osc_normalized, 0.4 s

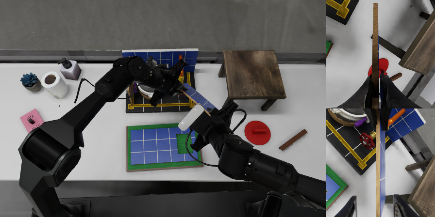R 252 -121 251, 71 9 -69, 58 -64 51, 31. L 360 -60 215, 15 -64 -75, 51 -60 61, 6. Camera 3 5 849, 42 -1 -91, -2 -100 0

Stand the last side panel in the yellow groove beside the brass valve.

[-0.029, 0.016, -0.010, -0.002, -0.028, 0.033, 0.33, 0.000, 0.000, -0.008, 0.008, 0.003, 0.001, 1.00]
